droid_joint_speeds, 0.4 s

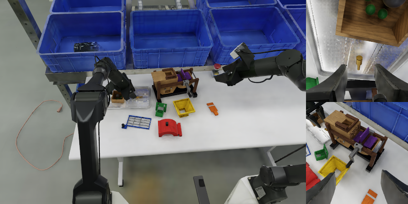R joints -7 77 -63 49 52 -70, 357 -194 252, 56 53 -64, 69 -73 0, 59. L joints -5 135 -110 -31 68 -87, 480 161 41, 5 -46 -89, 100 9 1, 35. Camera -137 126 733, 62 -7 -78, -11 -99 0

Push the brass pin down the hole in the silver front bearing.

[0.00, 0.00, 0.00, 0.00, 0.00, 0.00, 0.40, -0.04, 0.07, 0.05, -0.03, -0.12, 0.01, 0.66]
